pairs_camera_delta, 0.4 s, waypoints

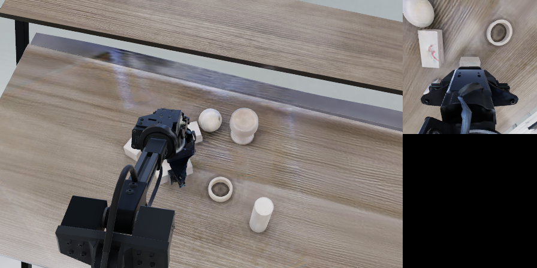R -48 56 873, 0 47 88, 35 83 -44, 31. Camera 852, 0 -45 -89

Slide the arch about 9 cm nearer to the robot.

position x=-6 y=+15 z=+4 rotation rx=+1.0 ry=-0.6 rz=-0.9 grip=-31
